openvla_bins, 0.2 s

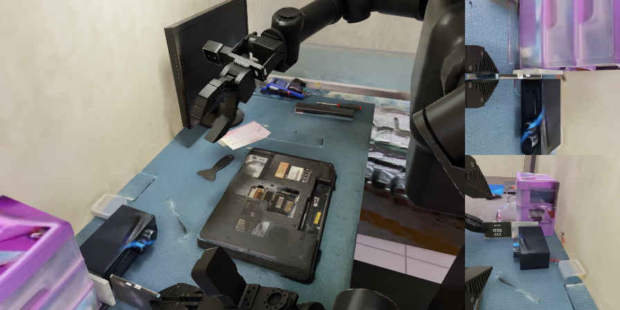R -69 -50 758, -56 79 -27, 22 45 86, 90. L -123 255 595, -80 22 56, 39 -53 75, 7. Camera 604, 0 -82 -58

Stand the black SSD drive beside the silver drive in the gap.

128 128 128 128 128 128 213 116 126 132 128 128 128 0
